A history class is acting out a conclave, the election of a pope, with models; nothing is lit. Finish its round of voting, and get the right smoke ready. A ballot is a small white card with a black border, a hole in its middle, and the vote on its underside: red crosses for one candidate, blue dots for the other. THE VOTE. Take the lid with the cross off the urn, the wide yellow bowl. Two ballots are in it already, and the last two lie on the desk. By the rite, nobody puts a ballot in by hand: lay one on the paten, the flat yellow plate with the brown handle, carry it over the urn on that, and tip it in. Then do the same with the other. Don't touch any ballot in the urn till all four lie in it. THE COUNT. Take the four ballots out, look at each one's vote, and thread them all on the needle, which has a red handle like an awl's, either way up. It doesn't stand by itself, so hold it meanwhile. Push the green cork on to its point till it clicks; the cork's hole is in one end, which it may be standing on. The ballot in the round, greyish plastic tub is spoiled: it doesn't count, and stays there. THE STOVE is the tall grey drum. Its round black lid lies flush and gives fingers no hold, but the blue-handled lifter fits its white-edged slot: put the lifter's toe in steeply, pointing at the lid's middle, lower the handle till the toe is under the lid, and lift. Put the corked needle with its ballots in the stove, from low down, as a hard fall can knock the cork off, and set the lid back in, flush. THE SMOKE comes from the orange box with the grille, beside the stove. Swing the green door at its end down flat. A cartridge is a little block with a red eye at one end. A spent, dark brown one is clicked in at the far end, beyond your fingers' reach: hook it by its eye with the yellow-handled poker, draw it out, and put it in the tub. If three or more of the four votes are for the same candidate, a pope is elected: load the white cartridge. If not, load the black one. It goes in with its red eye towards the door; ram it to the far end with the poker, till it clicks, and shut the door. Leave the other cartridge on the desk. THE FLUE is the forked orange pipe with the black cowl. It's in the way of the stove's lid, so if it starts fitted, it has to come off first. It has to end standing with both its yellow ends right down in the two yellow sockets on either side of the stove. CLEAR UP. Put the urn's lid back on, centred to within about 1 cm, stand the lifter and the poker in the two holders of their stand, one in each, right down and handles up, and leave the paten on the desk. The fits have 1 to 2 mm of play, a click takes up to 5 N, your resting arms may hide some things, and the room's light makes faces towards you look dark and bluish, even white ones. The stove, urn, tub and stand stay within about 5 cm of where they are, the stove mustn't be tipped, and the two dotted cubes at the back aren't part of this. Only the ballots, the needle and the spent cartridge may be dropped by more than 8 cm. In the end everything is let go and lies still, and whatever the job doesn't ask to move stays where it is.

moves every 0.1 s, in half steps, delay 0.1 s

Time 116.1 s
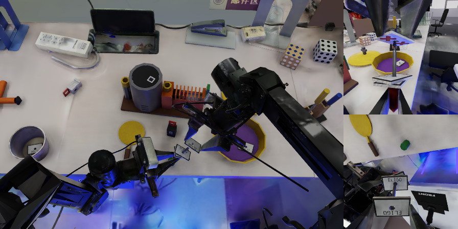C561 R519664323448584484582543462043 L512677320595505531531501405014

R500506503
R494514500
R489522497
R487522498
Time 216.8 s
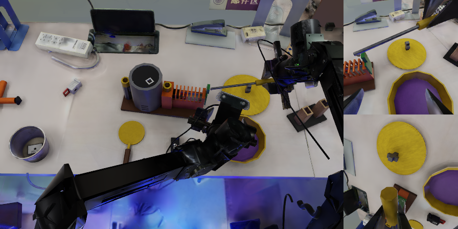C561 R568665370481592536511538408015 L544667346533550580592501462082

R492510500487520498490
R490512501489518497490
R490512501489516497490
R496506501492512497490
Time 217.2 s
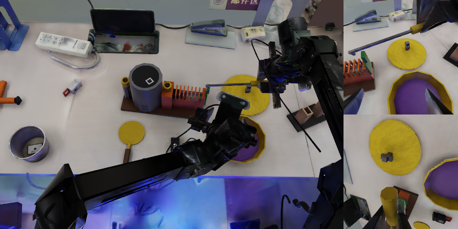C561 R566667370486594531502531405015 L544667346533550580592500462082

R497506500493512496490
R494508500493514496490
R493510501493514496490
R497506500494510497490
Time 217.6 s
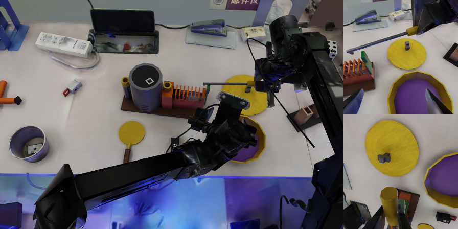C561 R564669370489595528496528404015 L544667346533550580592500462082

R503502500497506497490
R504498499
hold
hold
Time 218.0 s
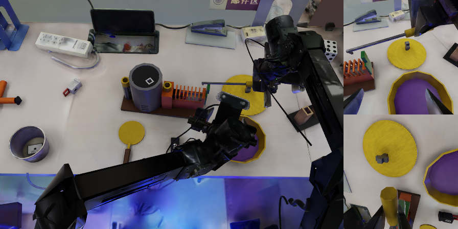C561 R564669370490596527494527404015 L544667346533550580592500462082

hold
hold
hold
hold
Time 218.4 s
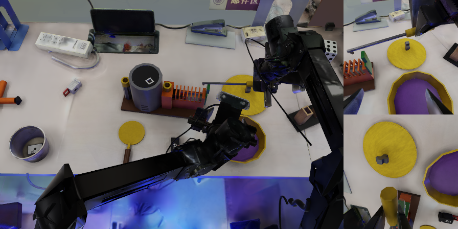C561 R564669370491596527494527404015 L544667346533550580592500462082

hold
R500506500499500501490
R499510501500500503490
R499518501
R500524503
R500518503
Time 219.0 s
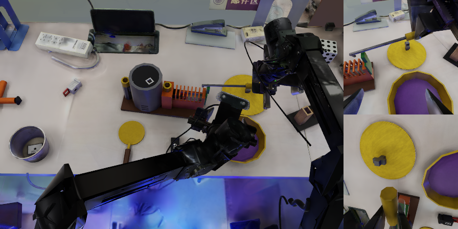C561 R564672370491596526494525403015 L544667346533550580592500462082

R500510503
hold
hold
R521498499
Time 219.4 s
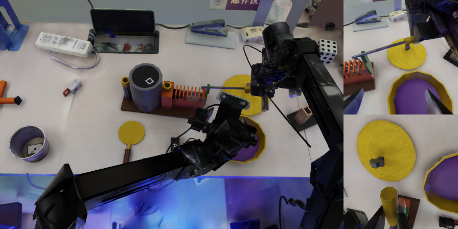C561 R564674370490596526493526404015 L544667346533550580592500462082

R540500495
R555506494
R558514494
R555526494
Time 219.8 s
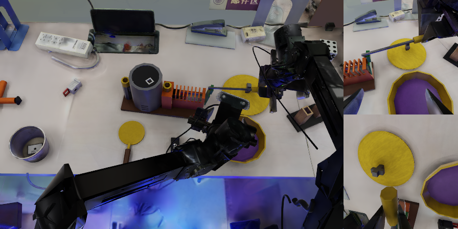C561 R572676369489596526492526404015 L544667346533550580592500462082

R551532495
R542540498
R538544499
R527542499
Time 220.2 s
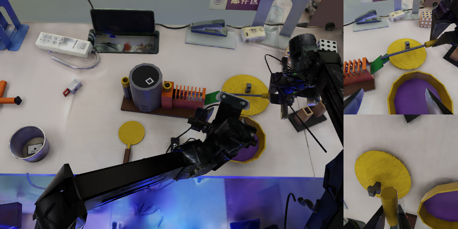C561 R580683368489596526492525404015 L544667346533550580592500462082

R517538500
R513534502
R510534502
R507522502
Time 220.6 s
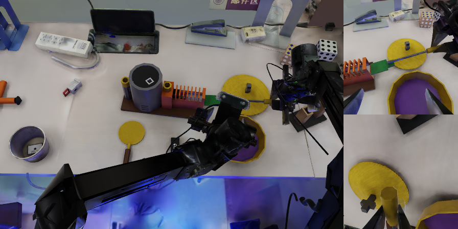C561 R582689368489596527492526404015 L544667346533550580592500462082

R506512500
R504506501
R506506500
R503490500
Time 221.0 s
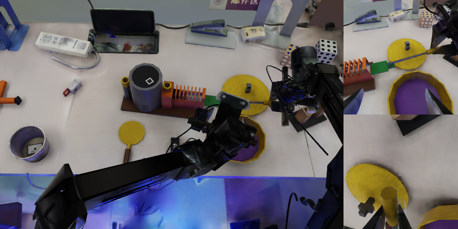C561 R582690368488595527493527404015 L544667346533550580592500462082

R503474500
R494476500499500501490
R487486501500500506490
R483494500500500506490
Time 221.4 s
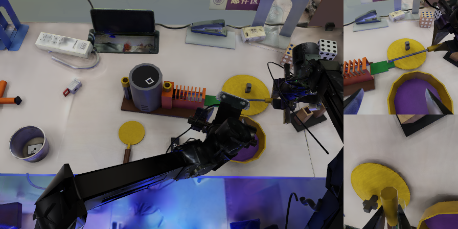C561 R582687368490596527493526404015 L544667346533550580592500462082

R479494504501498507490
R483494502500498506490
R490494501
R494498500
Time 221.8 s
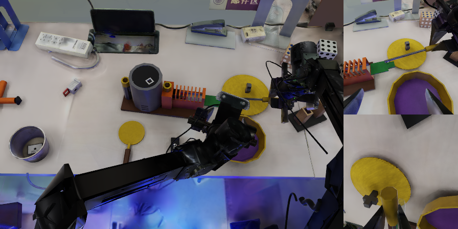C561 R580687368487595527493527404015 L544667346533550580592500462082

R494500500
R494500500
R494498500
R497498500
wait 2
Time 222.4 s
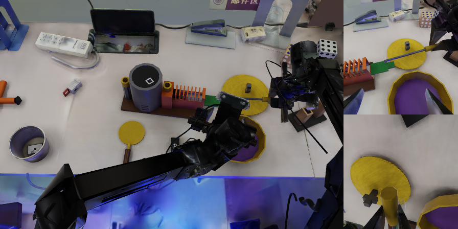C561 R580686368487595527493526404015 L544667346533550580592500462082

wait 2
R484510501503502506490
R467518504503502511490
R459520506503502514490
R460516508504500516490
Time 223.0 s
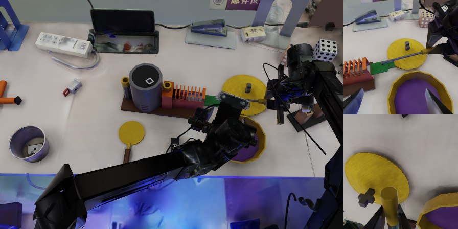C561 R575689369482594528490526404015 L544667346533550580592500462082

R477512505503500509490
R490506504
hold
hold
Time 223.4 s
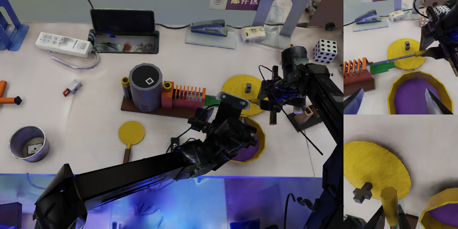C561 R573690369478593528489527404015 L544667346533550580592500462082

hold
hold
R477502502
R453502503
R435500507
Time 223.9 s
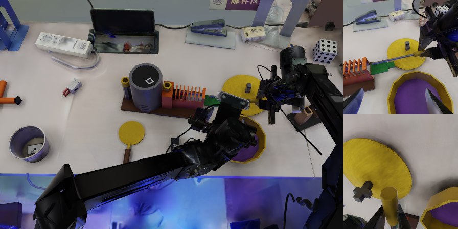C561 R568691369478593528490527404015 L544667346533550580592500462082

R439498509
R459496509
R469498508
R474498508
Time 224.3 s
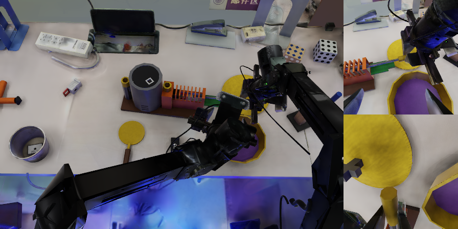C561 R558691370478593528490526404015 L544667346533550580592500462082

R473498507501502501490
R479498507
R486498505
R486498505
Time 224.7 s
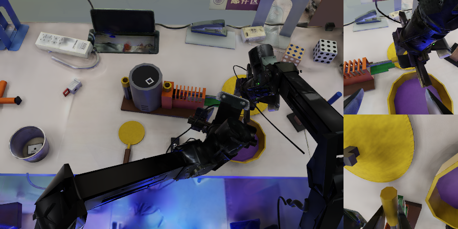C561 R554691371477593528489526404015 L544667346533550580592500462082

R486496505
R486496505
R487498504
R491498503
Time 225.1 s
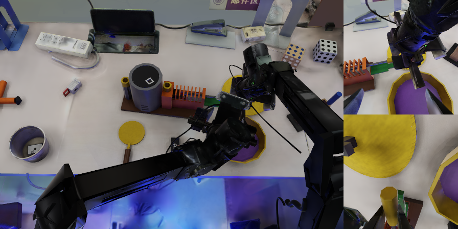C561 R551691372477593528489527404015 L544667346533550580592500462082

R497498503
R500498503
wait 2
R503498503
R503498503
hold
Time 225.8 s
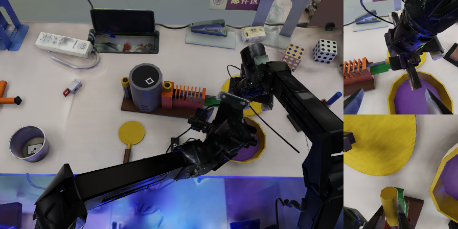C561 R550691372477593529489527404015 L544667346533550580592500462082

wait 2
R500504500
R500510500
R500516500
R501520499
R501520499
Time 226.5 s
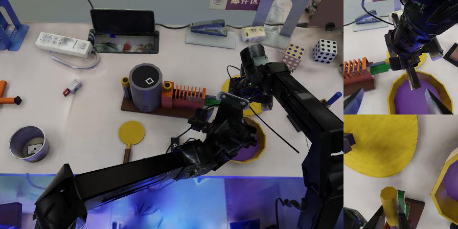C561 R550693372477593529489527404015 L544667346533550580592500462082

R501518499
R501512499
R501506499
R510504499
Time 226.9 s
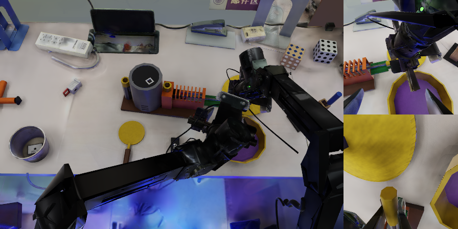C561 R550695372477593529489527404015 L544667346533550580592500462082

R520504498
R527502496
R533500494
R538496491499498493490
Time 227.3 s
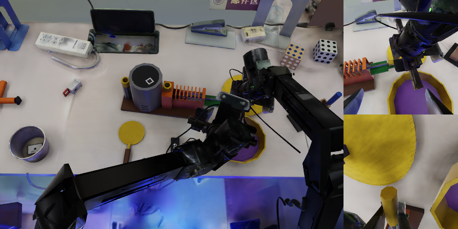C561 R553695372476593529489527404015 L544667346533550580592500462082

R548490492499500490490
R551490490497500489490
R551488490499500487490
R548486490499498487490
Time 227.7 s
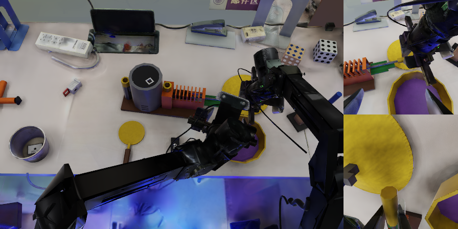C561 R561694371480594528489526404015 L544667346533550580592500462082

R547486491500498489490
R547486491499498490490
R547486491499500490490
R545486490499500490490
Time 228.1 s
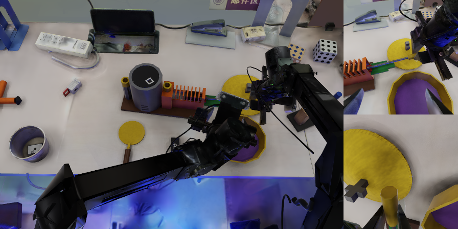C561 R570692370486595527491526404015 L544667346533550580592500462082

R547486491499498490490
R547484491499498490490
R547484491499498490490
R544484491500498489490
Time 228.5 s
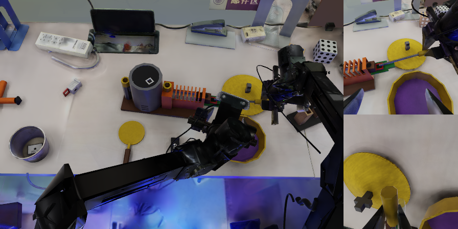C561 R578691369491596526492526404015 L544667346533550580592500462082

R544484491500498489490
R543484492499498490490
R543486492499500490490
R527490493499500493490
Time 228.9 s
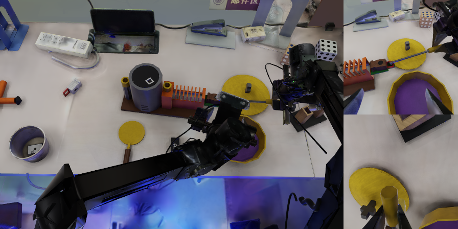C561 R586689368496596526494526404015 L544667346533550580592500462082

R511492495
R497484497
R490476498501498501490
R494466497
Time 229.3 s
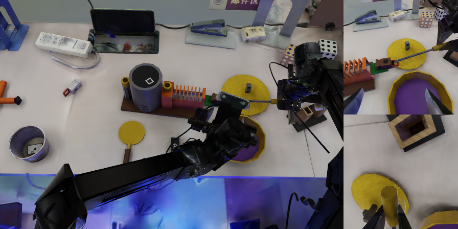C561 R587687368497597526494526404015 L544667346533550580592500462082

R503458494
R521460493499500496490
R533470491497500494490
R537480489499500493490
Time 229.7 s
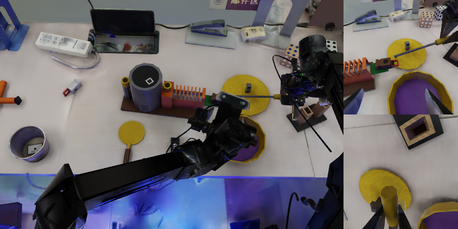C561 R589681368498596526494526404015 L544667346533550580592500462082

R529486489497498494490
R523484492
R519484493499498496490
R519488493
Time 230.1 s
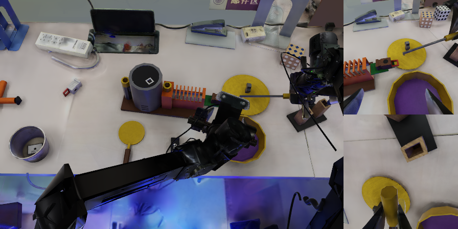C561 R594678367501597526495526403015 L544667346533550580592500462082

R517490495
R514490495500498497490
R514490495499498496490
R514492495
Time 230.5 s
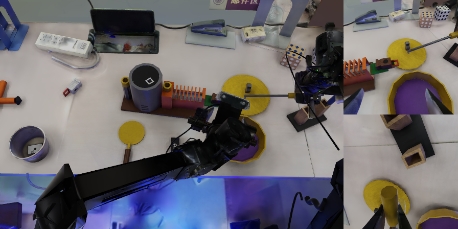C561 R597677367502597525495525403015 L544667346533550580592500462082

R509494495
R504498496
R501498496
R500498497
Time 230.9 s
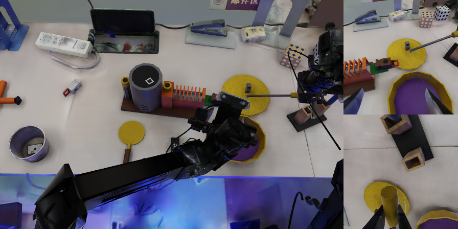C561 R598677366503597525496525403015 L544667346533550580592500462082

hold
R500498497
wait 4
L501514518500496500500
L502528537500490500500
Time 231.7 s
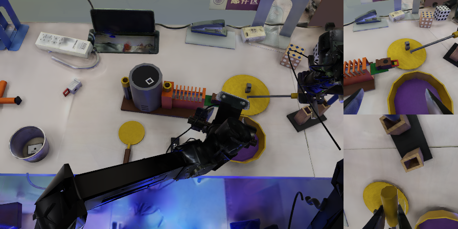C561 R598677366503597525496525403015 L544667347533549581592500462082

L502544554499484501500
L502548559500480500500
L502538548500484500500
L501534541500486500500
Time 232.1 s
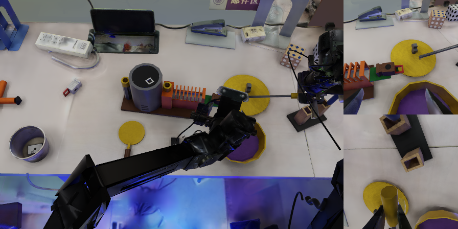C561 R598677366503597525496525403015 L545676357525550583596501471082

L501528535500486500500
L499528531500486500500
L495526527499488501500
L495520521499492501500
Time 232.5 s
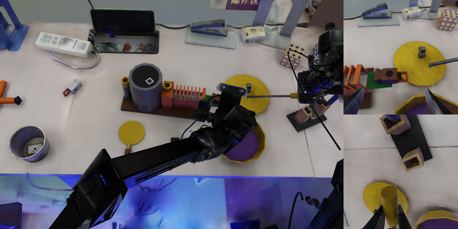C561 R598677366503597525496525403015 L546681363520550585597500477082

L497516517500492500500
L497514514500494500500
L497514511500494503500
L498512513500494503500
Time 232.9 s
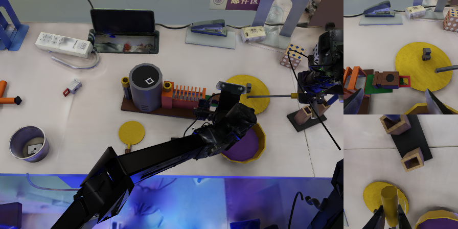C561 R598677366503597525496525403015 L546683366517550585598500480082

L496512513500494503500
L494514511499494501500
L494510508
L494504503
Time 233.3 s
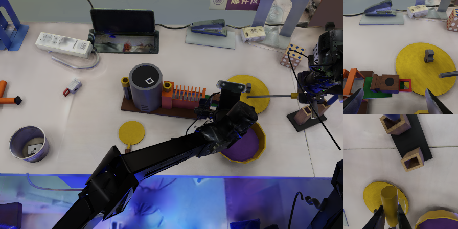C561 R598677366503597525496525403015 L547685368515550585598500482082

L496502499
L496502499
L494502500
L494502500
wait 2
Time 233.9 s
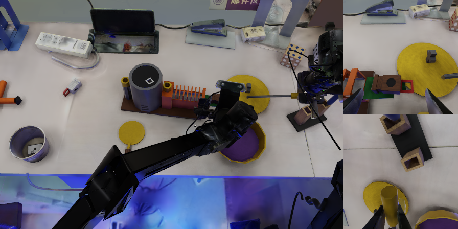C561 R598677366503597525496525403015 L546685368514550585599500483082

hold
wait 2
L503514509
L504526516
L505524514
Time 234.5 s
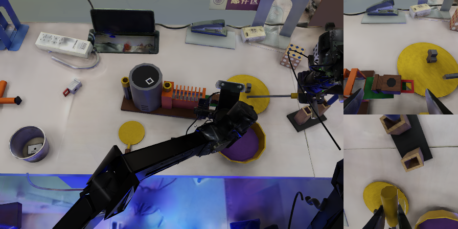C561 R598677366503597525496525403015 L546688369514550585599501484082

L505518514
L510510513
L510512513
L510512510
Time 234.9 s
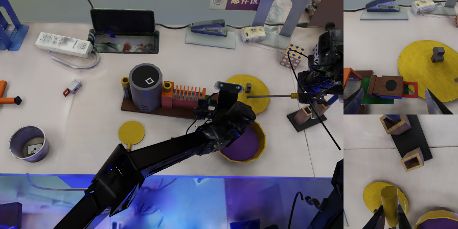C561 R598677366503597525496525403015 L546691371513550585599501485082

L508510511
L510508510
L508510511
L508510509
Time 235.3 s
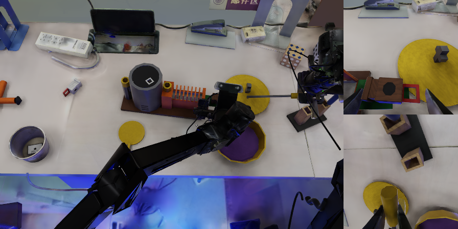C561 R598677366503597525496525403015 L546694372513550585599501485082

L507504507
L507498504
L506496503
L506496503
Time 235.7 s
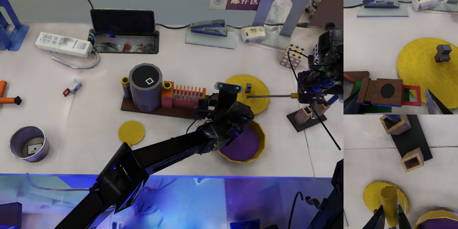C561 R598677366503597525496525403015 L547695373513550585599501485082

L506498503
L504498501
hold
hold
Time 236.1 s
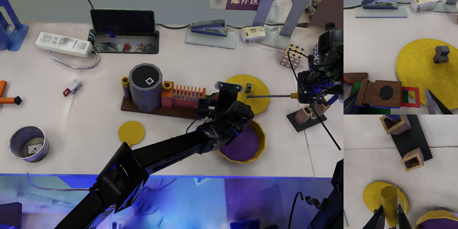C561 R598677366503597525496525403015 L547695373514550585599501484082

hold
L501500499501500499460
L500500500501500499460
L500502500500500500460
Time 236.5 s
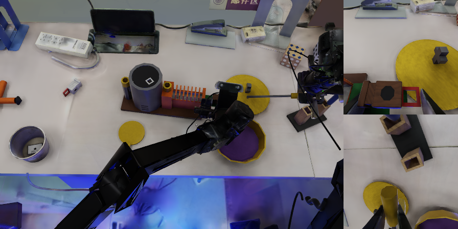C561 R598677366503597525496525403015 L547694374515549586599500483066

L499502499500500500460
L499502499500500500460
L499502499500500500460
hold
